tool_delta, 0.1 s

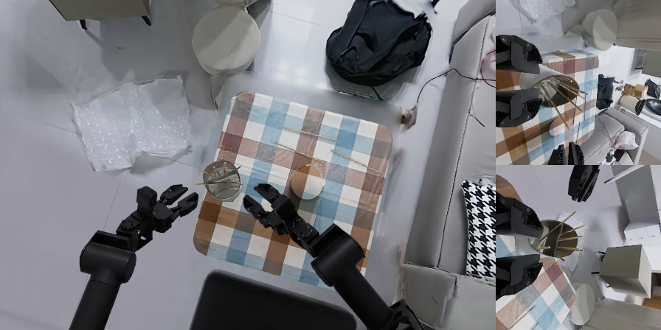R 25 1285 119, -60 59 55, 72 9 69, 26. L -169 1301 123, 55 63 55, 82 -30 -48, 25. Camera 1520, 1 99 16, 100 -1 0

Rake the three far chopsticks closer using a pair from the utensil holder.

R499501500500500499498 L503498500500501500501
